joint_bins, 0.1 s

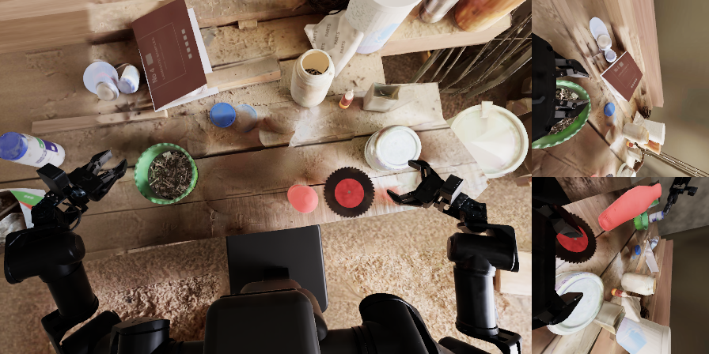R joints 48 -40 -43 -119 -29 18 59, 306 -407 144, 58 62 -52, 73 -69 -1, 101. L joints 16 45 34 -125 29 56 -49, 432 396 222, 70 -47 -53, -56 -83 0, 46. Camera 287 -45 940, 7 3 -100, -10 -99 -4

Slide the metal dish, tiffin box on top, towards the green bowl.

125 124 128 134 128 129 129 241 128 128 128 128 128 128 128 110
